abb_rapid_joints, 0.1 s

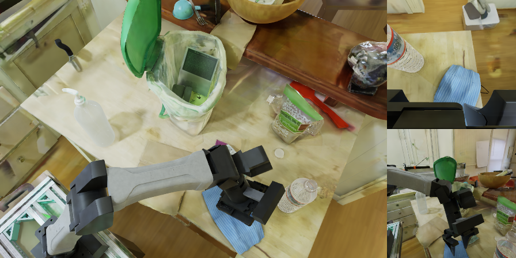R joints -32 126 110 -54 28 49, 384 -299 79, 2 -56 -83, -100 -6 1, 54. Camera 187 -299 829, 35 29 -89, 65 -76 1
MoveAbsJ [-32.0,125.5,110.3,-53.9,27.7,49.3], vmax, fine, tool0;
g_MoveTo 53.6;

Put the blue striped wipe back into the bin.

MoveAbsJ [-32.0,124.5,110.6,-55.3,29.1,50.6], vmax, fine, tool0;
g_MoveTo 54.3;
